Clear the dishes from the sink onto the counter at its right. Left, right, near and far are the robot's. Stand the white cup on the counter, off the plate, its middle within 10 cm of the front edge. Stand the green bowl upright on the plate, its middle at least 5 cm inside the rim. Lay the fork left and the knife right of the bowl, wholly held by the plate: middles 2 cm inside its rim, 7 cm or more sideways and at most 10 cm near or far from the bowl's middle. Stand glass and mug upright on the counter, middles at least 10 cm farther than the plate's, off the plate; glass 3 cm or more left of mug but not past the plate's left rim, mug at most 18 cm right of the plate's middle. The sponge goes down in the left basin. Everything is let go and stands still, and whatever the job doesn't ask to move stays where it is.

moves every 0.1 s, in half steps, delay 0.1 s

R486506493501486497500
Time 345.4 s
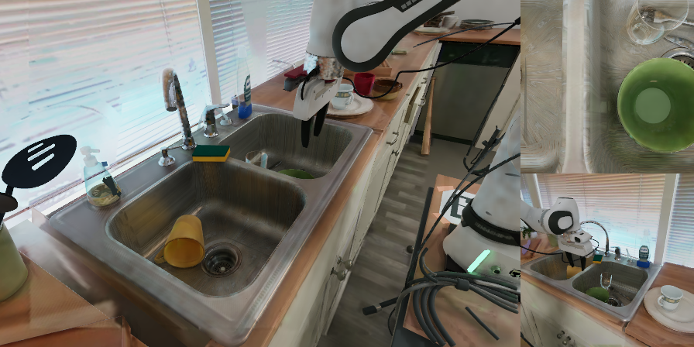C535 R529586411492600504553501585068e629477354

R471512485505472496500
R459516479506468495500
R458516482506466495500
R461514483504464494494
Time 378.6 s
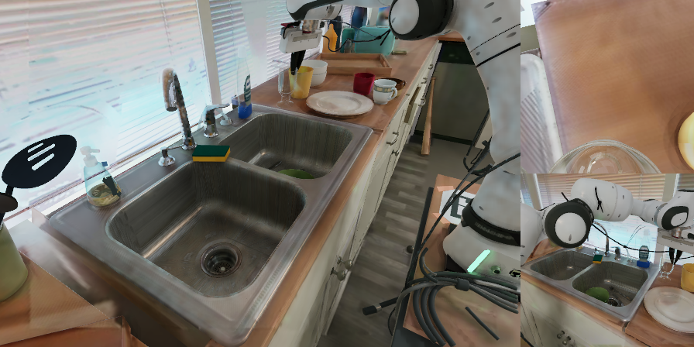C535 R531578536482598512573505568006e594513420

R502516499499500498524
R500512500500500500516
hold
hold
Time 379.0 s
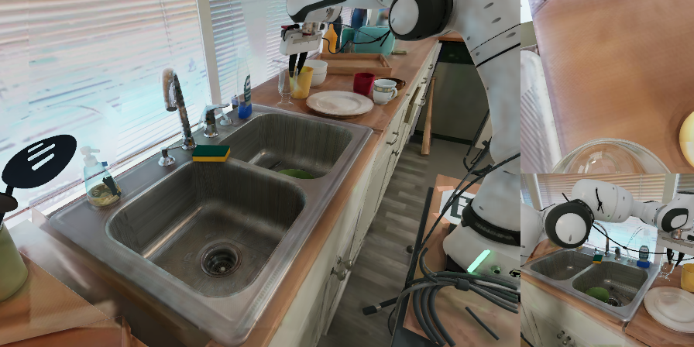C535 R531579536483598512573504568028e594513420

hold
hold
R507470497
R512442492
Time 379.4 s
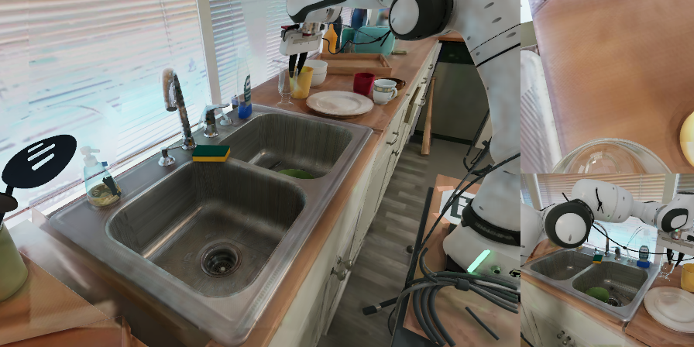C535 R531579536482598512573504568028e595511419

R523420465496490497500
R529422444493482494500
R534438427489476492500
R536444421489474492500
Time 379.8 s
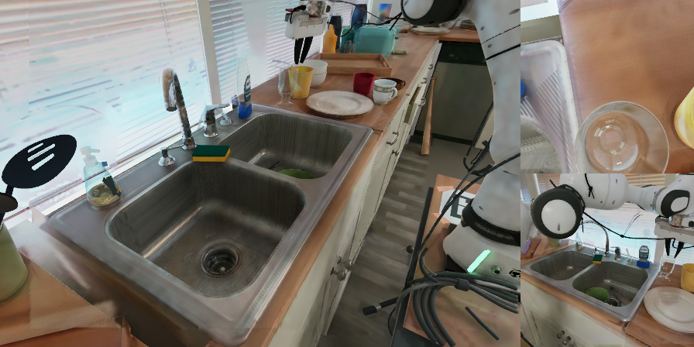C535 R537562526484599506564505576028e598503414

R537448419489472492500
R537446419490472494500
R531454430490476494500
R526464443493480494500
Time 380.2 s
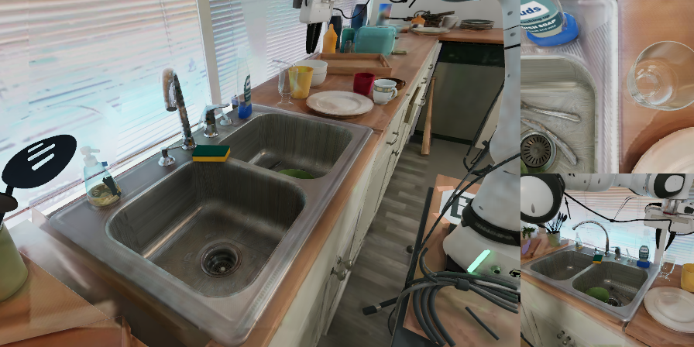C535 R544550509489599496548509587028e603495406

R512486474496490497500
R504500494
R502506504
R499504503
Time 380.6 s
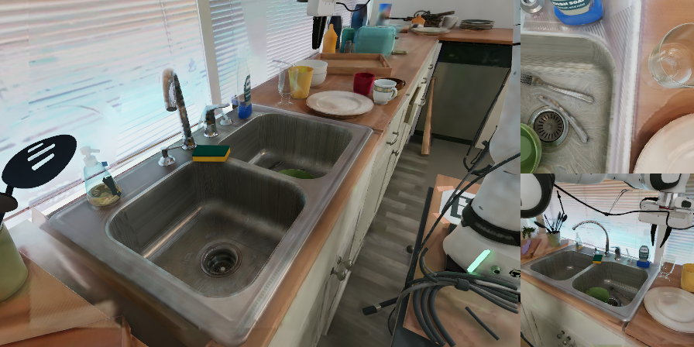C535 R545549506490599494544509589028e604492403

hold
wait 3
R497508499e498500501
R487532491500498500500e496498497
R472564478497496499500e496496491
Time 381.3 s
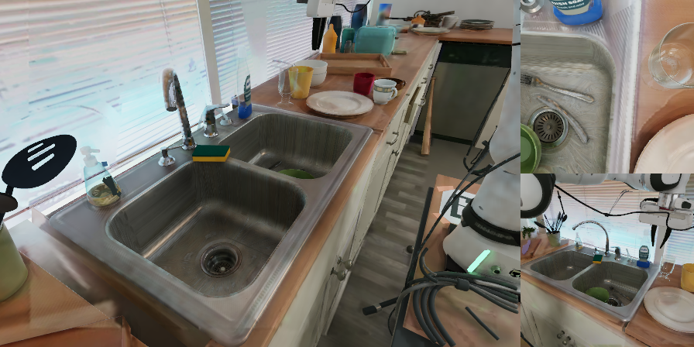C535 R544550506490599494544510589028e604492403

R461598463497494499500e492492484
R458616449497494499500e492490479
R461632432500494500500e495486471
R465640412500492500500e496484469
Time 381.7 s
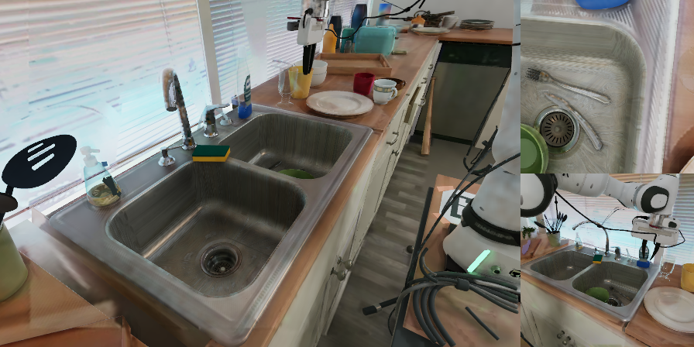C535 R535574495492599490540512591028e602491400

R477644398499492498500e498484468
R487640389497492499500e498486472
R501632385499492498500e498488472
R512616384501492497500e500486471
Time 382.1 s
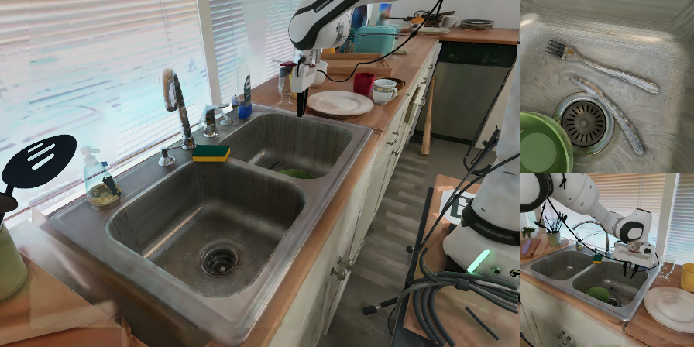C535 R532604473494599488534514593028e601489395

R518598392501492497500e501488473
R522576410501494497500e501490479
R522554434e502492486
R514528460502498499500e504494489
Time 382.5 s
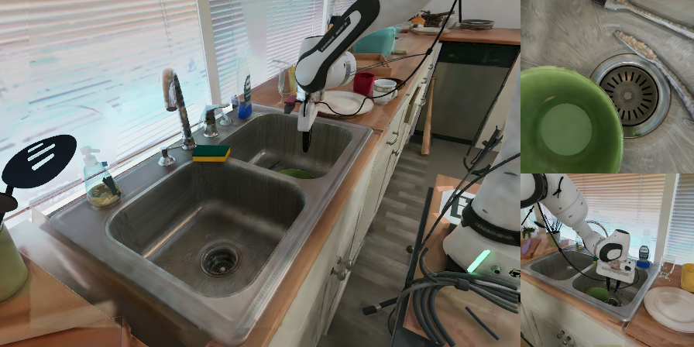C535 R536622453497599487530513594028e600487391

R507506486e503496492
hold
hold
hold
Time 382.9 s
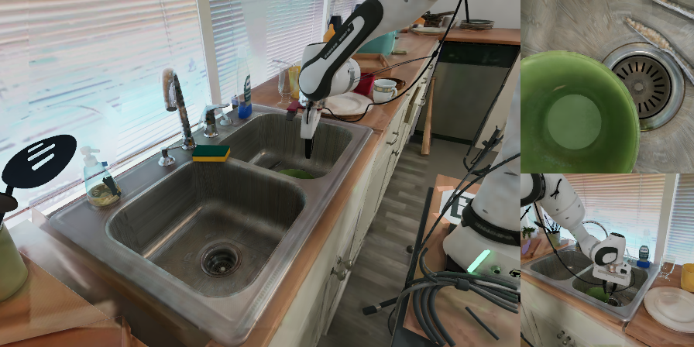C535 R536623451497599488529513595028e601487390

hold
hold
hold
hold
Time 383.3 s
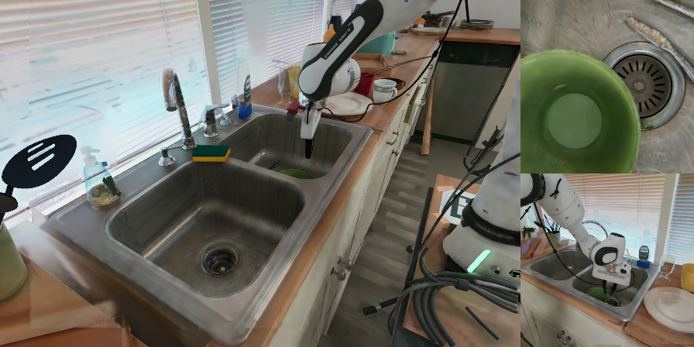C535 R537623451497599488529513595028e599488391

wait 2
R485520501
R470542503
R460564504
R461570505
R473550504
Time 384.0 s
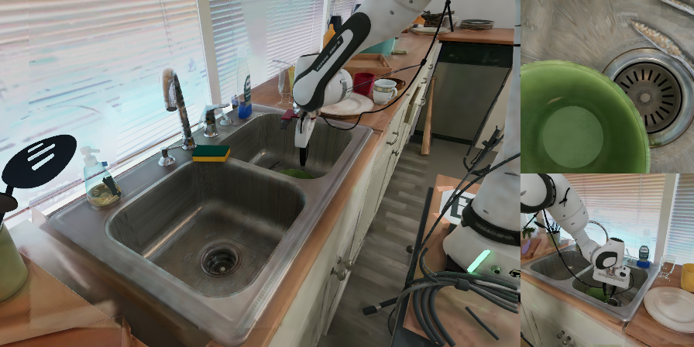C535 R531634451497599488529513595028e594492395

R482544500
R489546496
R492542497
R493530499
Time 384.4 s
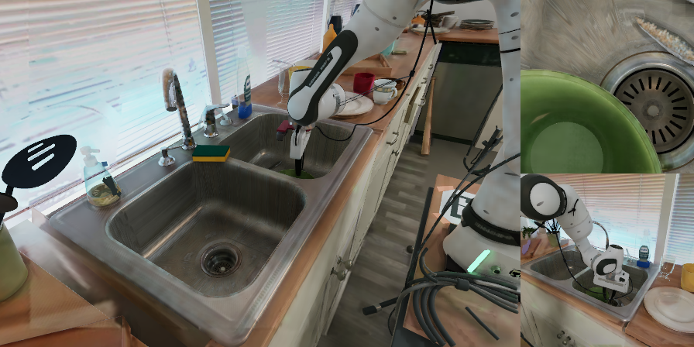C535 R529643451497599488529512595028e590497399

R496506502499500503472
R497500499499500503472
R498500501499500503486
R497500499500500500493
